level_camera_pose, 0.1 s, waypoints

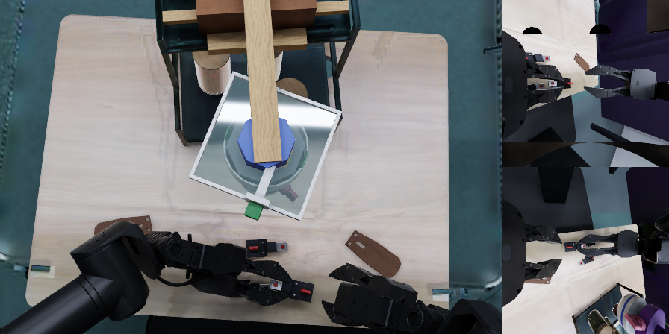R 146 1111 4, -45 88 15, 28 -3 96, 42. L 55 1147 13, 78 60 -18, -20 -3 -98, 20. Camera 1206, 0 98 20, 100 0 0
R537778251455588515528497596042 L514787253578560482480497402020

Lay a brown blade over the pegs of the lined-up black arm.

R548781253448582524538497592056 L501783259578561484480500402005
